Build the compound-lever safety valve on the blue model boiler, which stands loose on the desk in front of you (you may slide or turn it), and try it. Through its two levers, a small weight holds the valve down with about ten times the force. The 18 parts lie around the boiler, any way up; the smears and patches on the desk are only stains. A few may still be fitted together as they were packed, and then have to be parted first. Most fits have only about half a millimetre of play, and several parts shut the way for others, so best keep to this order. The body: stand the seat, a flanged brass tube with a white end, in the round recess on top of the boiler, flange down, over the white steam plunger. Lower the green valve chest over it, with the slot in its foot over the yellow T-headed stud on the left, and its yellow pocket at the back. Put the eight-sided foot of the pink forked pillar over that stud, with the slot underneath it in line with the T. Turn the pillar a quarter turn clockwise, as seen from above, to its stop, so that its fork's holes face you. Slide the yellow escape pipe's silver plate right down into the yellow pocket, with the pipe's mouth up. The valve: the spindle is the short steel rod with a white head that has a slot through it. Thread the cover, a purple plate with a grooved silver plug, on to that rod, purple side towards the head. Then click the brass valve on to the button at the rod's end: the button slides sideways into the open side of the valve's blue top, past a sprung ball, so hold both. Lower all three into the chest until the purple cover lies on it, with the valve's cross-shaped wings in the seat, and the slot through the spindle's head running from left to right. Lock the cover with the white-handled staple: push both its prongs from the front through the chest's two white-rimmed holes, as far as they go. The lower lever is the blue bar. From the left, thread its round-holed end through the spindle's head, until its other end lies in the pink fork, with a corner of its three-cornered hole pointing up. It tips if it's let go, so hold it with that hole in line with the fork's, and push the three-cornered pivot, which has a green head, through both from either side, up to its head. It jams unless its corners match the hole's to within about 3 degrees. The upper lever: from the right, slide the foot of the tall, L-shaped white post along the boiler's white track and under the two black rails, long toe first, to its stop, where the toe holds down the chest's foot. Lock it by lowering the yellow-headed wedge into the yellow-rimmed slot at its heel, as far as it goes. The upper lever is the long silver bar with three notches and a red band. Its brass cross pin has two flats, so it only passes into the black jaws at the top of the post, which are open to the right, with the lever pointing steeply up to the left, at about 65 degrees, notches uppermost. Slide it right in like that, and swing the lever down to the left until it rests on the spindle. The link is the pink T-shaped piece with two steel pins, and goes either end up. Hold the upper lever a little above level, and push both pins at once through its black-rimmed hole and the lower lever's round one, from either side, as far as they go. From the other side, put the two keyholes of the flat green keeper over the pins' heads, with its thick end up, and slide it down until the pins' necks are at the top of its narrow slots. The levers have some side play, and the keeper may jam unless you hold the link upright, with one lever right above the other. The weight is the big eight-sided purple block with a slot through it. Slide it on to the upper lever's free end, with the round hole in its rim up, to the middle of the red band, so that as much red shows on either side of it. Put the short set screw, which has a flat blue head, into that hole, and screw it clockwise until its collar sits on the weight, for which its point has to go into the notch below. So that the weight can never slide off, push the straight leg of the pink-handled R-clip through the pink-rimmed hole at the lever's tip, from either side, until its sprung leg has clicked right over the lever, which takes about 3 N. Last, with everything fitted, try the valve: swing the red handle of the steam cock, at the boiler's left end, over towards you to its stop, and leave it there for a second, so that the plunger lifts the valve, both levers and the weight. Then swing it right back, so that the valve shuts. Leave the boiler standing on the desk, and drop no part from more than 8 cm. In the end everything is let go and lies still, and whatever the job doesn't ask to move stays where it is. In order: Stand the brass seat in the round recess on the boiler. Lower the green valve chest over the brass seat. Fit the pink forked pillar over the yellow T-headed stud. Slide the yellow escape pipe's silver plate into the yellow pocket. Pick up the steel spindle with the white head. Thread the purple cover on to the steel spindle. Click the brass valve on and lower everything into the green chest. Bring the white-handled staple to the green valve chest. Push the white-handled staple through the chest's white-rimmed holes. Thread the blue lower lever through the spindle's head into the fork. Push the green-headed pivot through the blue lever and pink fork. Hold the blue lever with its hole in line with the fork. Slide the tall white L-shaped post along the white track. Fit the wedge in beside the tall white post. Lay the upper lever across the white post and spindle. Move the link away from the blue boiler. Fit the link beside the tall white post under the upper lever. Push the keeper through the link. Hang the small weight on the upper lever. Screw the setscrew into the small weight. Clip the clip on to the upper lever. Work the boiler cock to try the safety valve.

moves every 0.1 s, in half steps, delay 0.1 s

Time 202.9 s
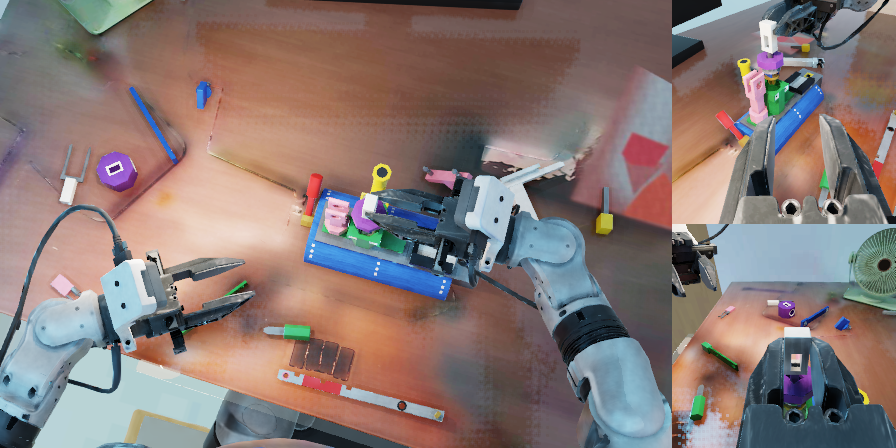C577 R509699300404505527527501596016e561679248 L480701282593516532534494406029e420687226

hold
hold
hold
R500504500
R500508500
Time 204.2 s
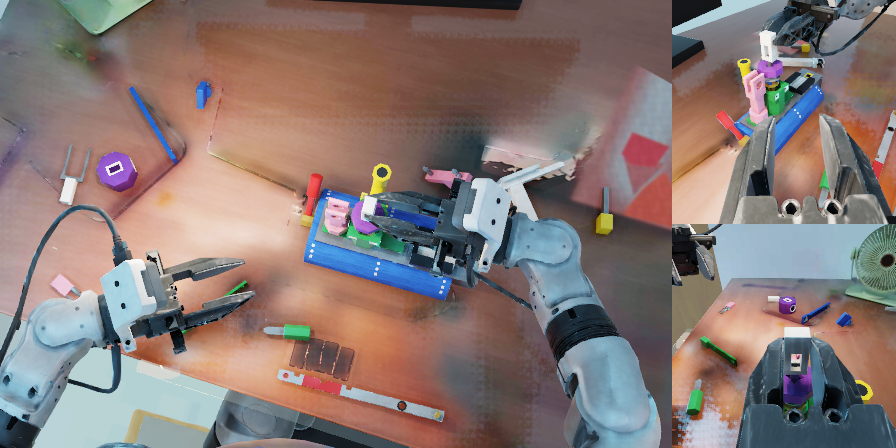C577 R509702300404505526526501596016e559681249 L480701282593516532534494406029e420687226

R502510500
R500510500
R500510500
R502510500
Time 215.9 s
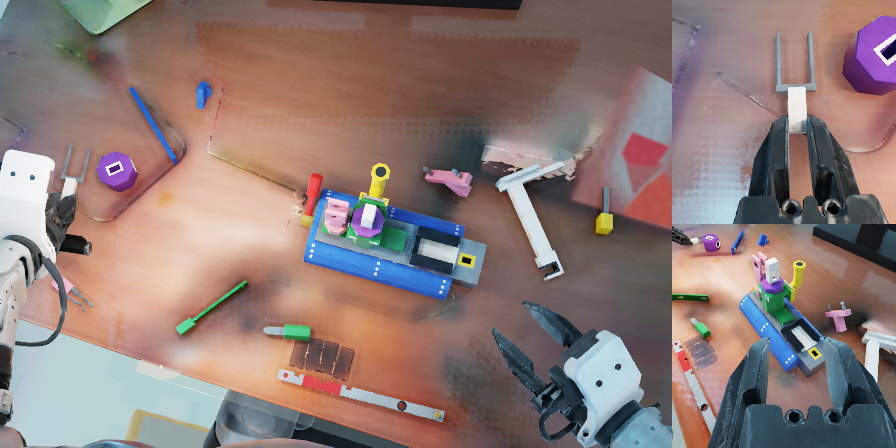C577 R541694272441536572577499563036e572647207 L422739313511572568599500485012e421690240

L504504497
L504504497
L504504497
L504504497
L504504497
L504504497
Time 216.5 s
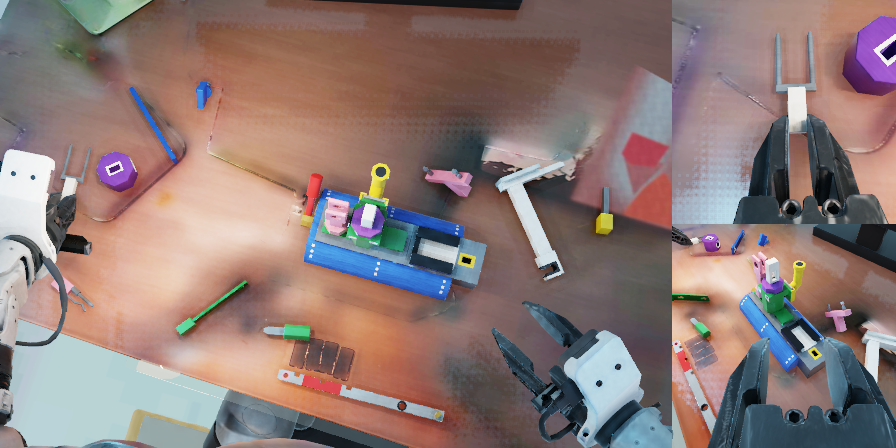C577 R541694272441536572577499563036e572647207 L422739313510572568599500485012e421690240

L504502497
L502504498
hold
hold
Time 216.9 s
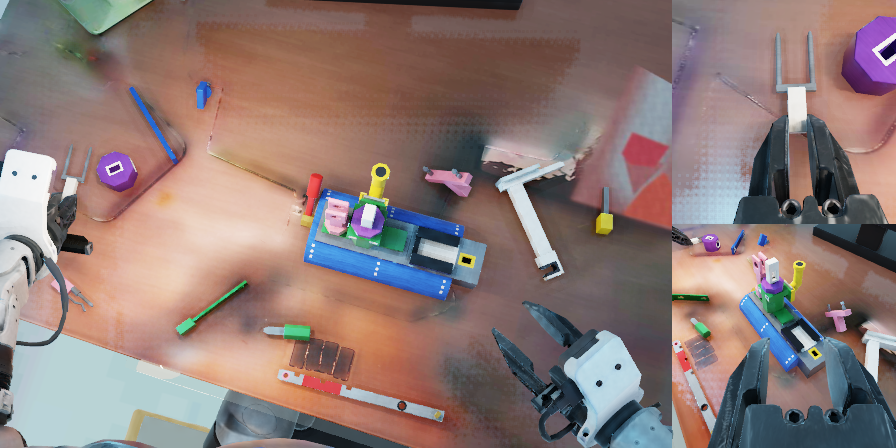C577 R541694272441536572577499563036e572647208 L422739313510573568599500485012e421689240

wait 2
R487494525506488487488 L503470504497500507490
R475488552511478473488 L505438507495500515490
R464482578518466458494 L519434523489502537490
R463482593521464449500 L526442542488502555490
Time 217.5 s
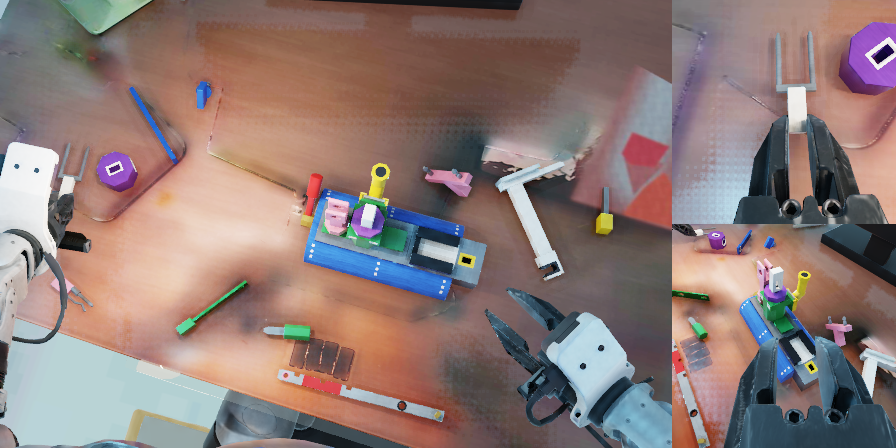C577 R537693277437537568570490571025e573649211 L422734313505576565599507485012e420687242

R460480599521460443500 L529458543489506571490
R467478602523462440500 L522472528487508578490
R477480592522470447500 L518476521489512580490
R482480583520474457500 L517470525495514580490
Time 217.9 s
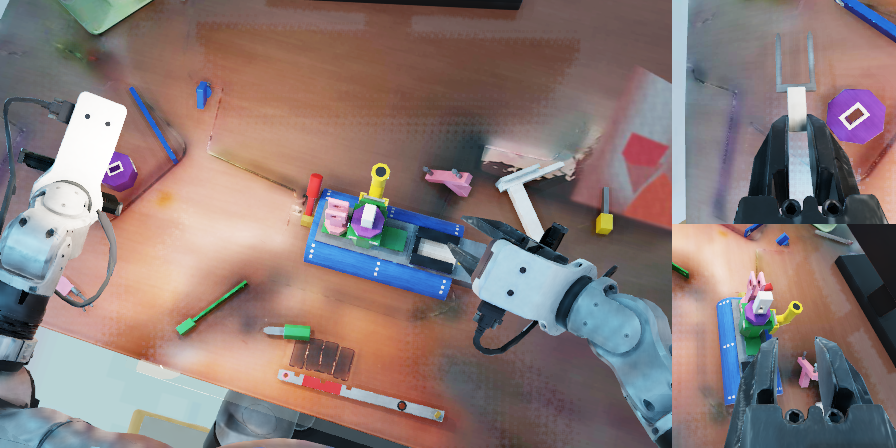C577 R528690293433549556541462583024e575654226 L429726322479575562588542479012e424685255

R496486552513488473500 L521466526501518579490
R506488529508496488500 L525452536511522579490
R506488511506502497500e500506502 L530444539517526578490
R500484510506500499500 L534440538521528575490
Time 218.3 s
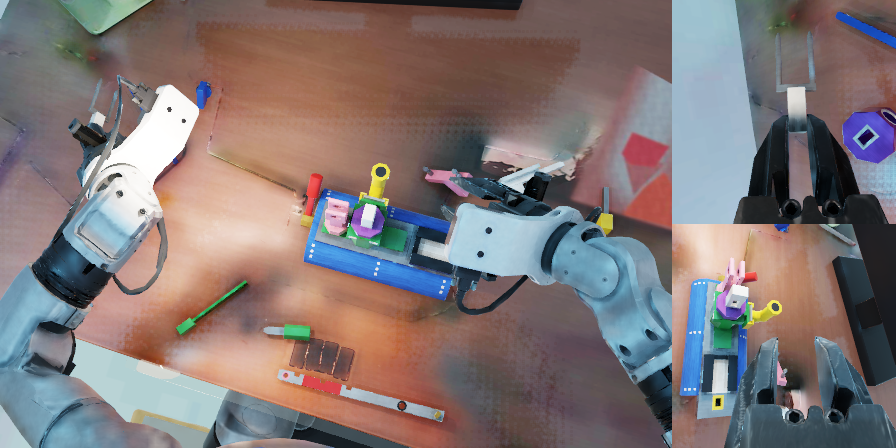C577 R527690300436556553527453584024e573655235 L434720328456559567557576470012e432686265

R495482507506500499500 L545432540526530572490
R493482507506498499500 L552432539530530570490
R493484507 L560428537533532567490
R496484509506498501500 L560424537535534566490
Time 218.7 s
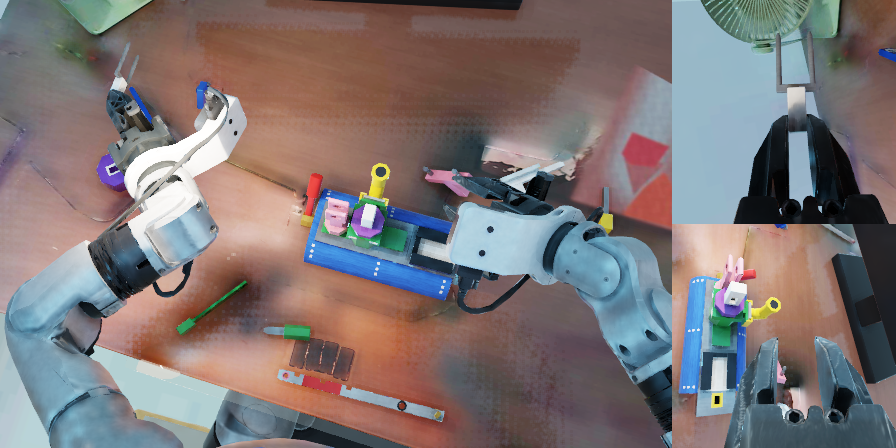C577 R528690301437557553527453584024e573656235 L442710334451529582515596475012e438685271

R493482507506498501500 L567424532537536564490
R493482507506500501500 L574426526539538562490
R493484507 L583432518540540559490
R495484507 L585428516544540557490
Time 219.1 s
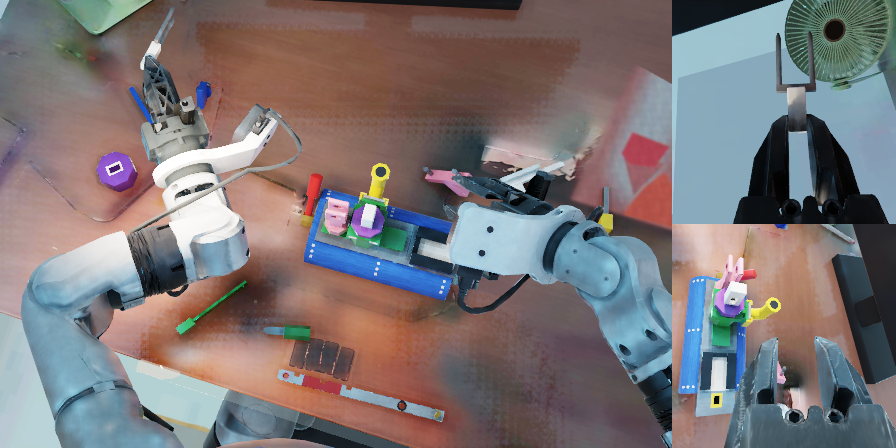C577 R527690301437557553527453584024e573656235 L453699339466496594475597495012e443683275

R498482509 L587432509546540556490
R496482509 L589432507546542556490
R498482509 L593440496545544554490
R495482507 L595446488545544552490
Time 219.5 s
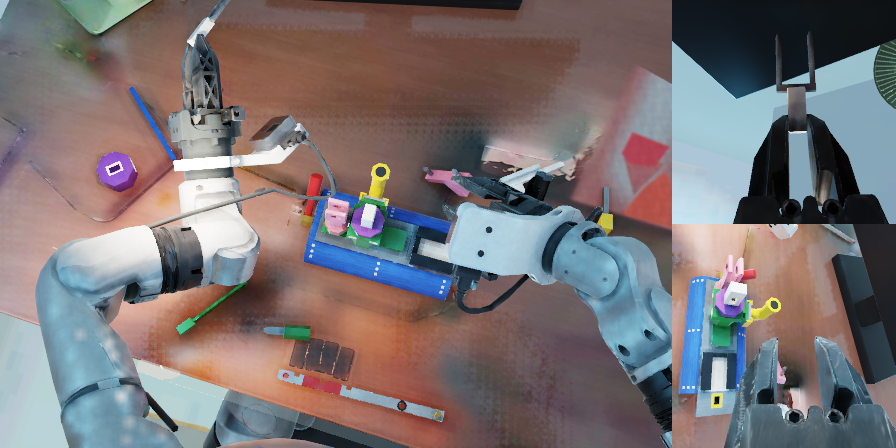C577 R527690301437557553527453584024e573656235 L468689341496466594448581527012e447681278

R495482507506498501500 L596452479547544552490
R495482507506498501500 L595450477547546552490
R496482509506498501500 L595456473547546552490
R496484509 L592464468547546552490
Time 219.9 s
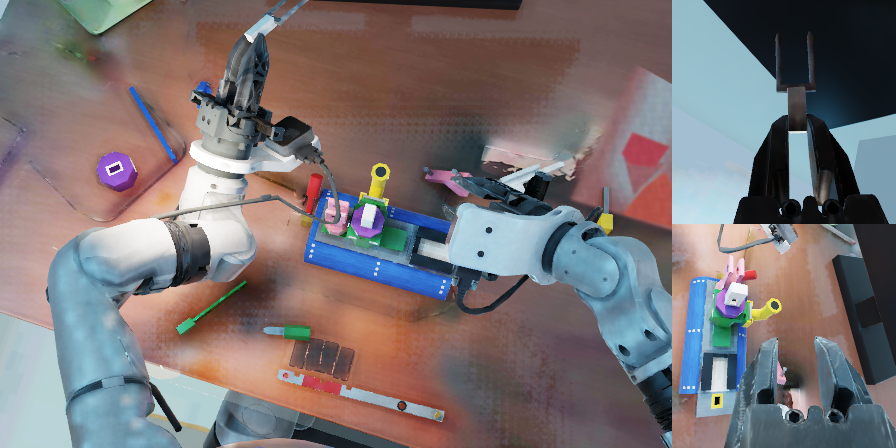C577 R527690300437557553527453584024e573656235 L484681338532448580439553559012e450678279

R496484509 L588476460546546550490
R495484507 L581482454546546550490
R495484507 L578488450544546550490
R495484507 L578490450547546552490
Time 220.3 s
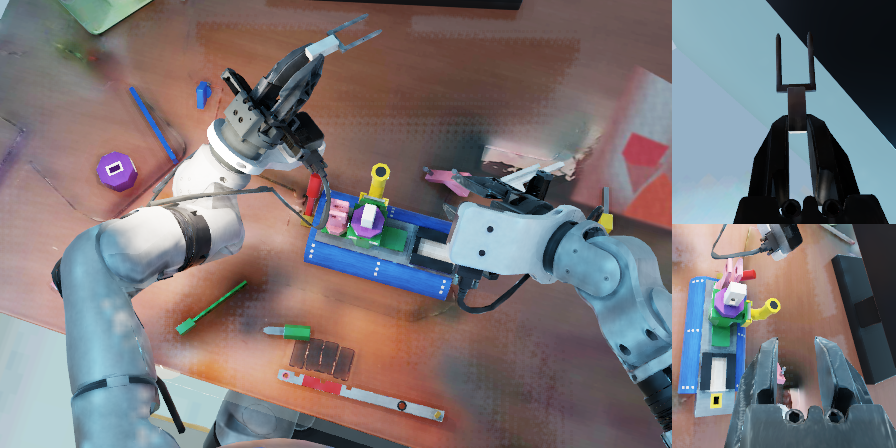C577 R527690301437557553527452584024e573656235 L497679332562445556446522581012e453677281

R495484507 L571498447545546552490
R495484507 L565506447545546552490
R495484507 L554518443543544553490
R495484507 L546528442543544555490
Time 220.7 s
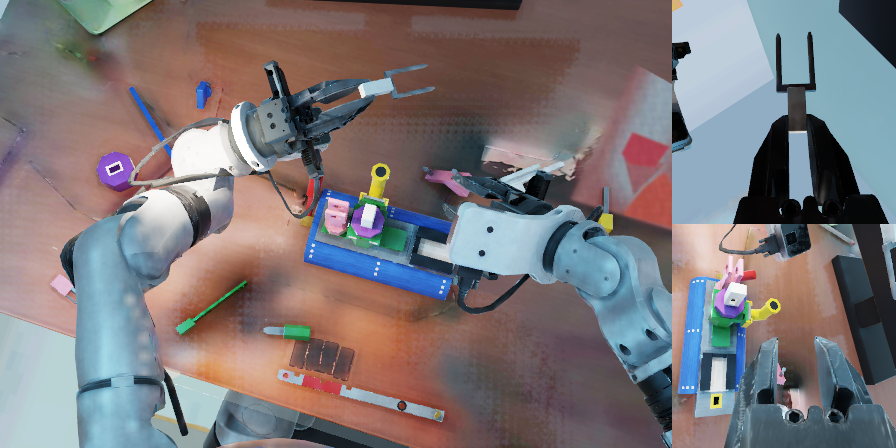C577 R527690301437557553527452584024e573656235 L510680321590461518474483595012e457674282

R495484507 L538534442545544554490
R497486507 L536536442545544554490e509482504
R499492504 L530532447540538549490e507478503
R498496502 L528526454535532544490
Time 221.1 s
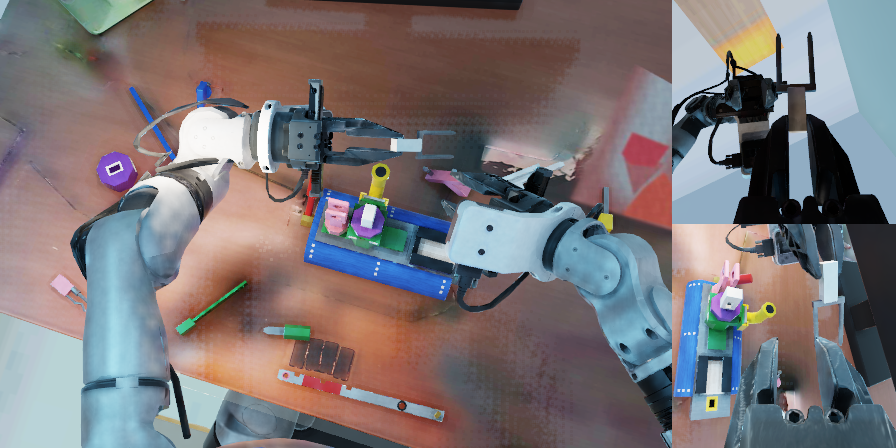C577 R527688301436555553527451583024e573656235 L517687310598490485509458590012e459671283

L518510476523520526490
L507504493512508512490
L501494504507502503490
L501492506
